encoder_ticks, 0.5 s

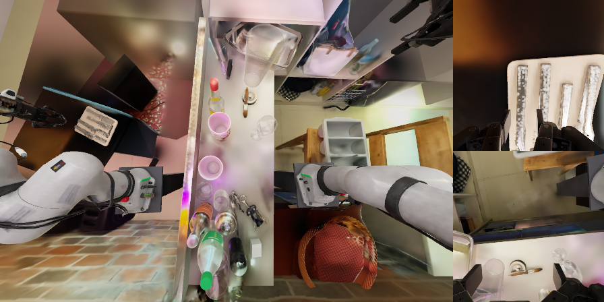R joints -1 -33 4 -127 9 95 102, 376 -412 637, 2 10 -99, -98 18 0, 90. L joints 50 55 8 -85 -12 128 -1, 360 1011 123, -7 -19 -98, 90 -43 2, 36. Camera 58 22 905, 13 -3 -99, -2 -100 3
2041,1670,2094,608,2146,3129,3211,90,2618,2679,2140,1081,1912,3501,2037,36

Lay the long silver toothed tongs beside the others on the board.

2042,1670,2094,608,2146,3129,3212,90,2586,2479,2162,888,1938,3486,2034,89
